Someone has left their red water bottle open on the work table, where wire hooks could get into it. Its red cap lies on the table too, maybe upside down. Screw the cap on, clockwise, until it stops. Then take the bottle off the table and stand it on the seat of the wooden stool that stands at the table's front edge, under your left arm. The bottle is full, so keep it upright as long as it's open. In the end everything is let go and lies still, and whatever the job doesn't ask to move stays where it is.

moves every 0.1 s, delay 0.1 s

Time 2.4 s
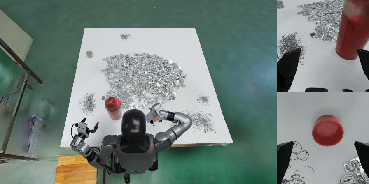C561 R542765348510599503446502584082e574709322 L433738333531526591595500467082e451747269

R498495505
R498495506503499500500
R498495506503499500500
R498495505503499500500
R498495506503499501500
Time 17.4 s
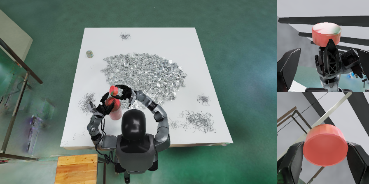C561 R471676354419443488538433563052e543722336 L469684347555433550545472415082e447750297

L501496502
L502492505
L505484510499500501500
L507480513
L510480514498501500500
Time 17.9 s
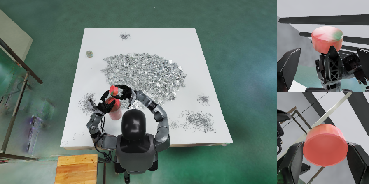C561 R471676354419443488538433563052e543722336 L471680350555434551546474415082e445748301

L511483515
L510488511
L507492509
L503497505498500500460
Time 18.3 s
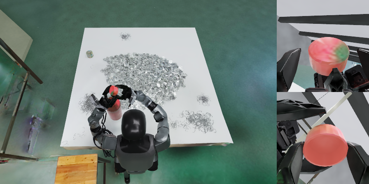C561 R471676354419443488538433563052e543722336 L474674354556434551546473415082e443744310

L501499503499500500460
L500500501500500500460
L500499500500501500460
L500499499500500500460
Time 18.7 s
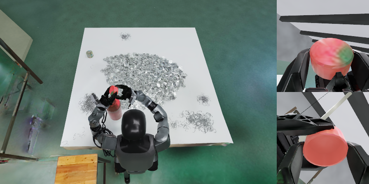C561 R471676354419443488538433563052e543722336 L475673355556435552546472416053e443743311

L500499499500500500460
hold
hold
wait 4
R500501500501500500519
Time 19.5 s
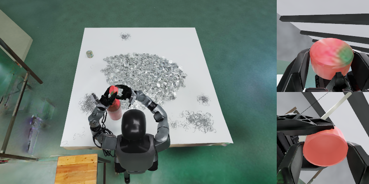C561 R471676354419443488538433564052e543722336 L475673355556436552546472416053e443743311

R500501500501500500519
R500501500500500500515
hold
hold
